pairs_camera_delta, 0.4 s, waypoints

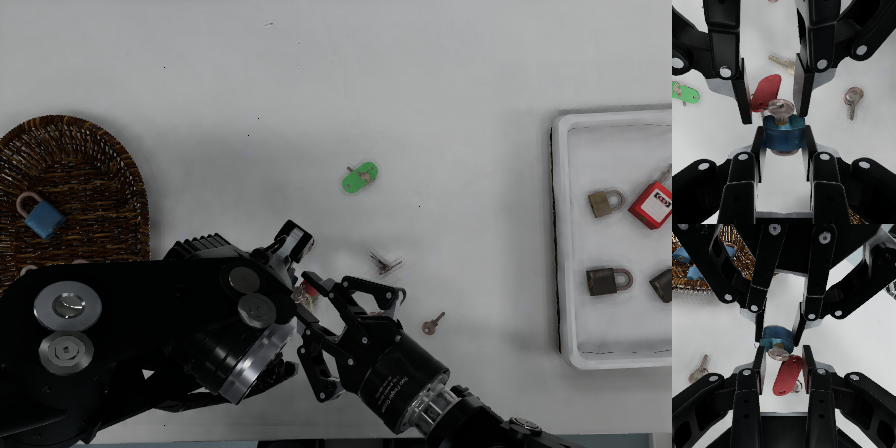R -32 73 583, -68 -54 49, 52 -83 -19, 33. L -63 59 583, 8 1 100, -58 81 4, 30. Camera 703, -2 -12 -99

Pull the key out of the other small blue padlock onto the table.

R: position x=-3 y=+1 z=-1 rotation rx=+0.2 ry=-0.5 rz=-0.3 grip=-33 | L: position x=+2 y=-2 z=-1 rotation rx=+0.4 ry=+0.5 rz=+0.2 grip=-30
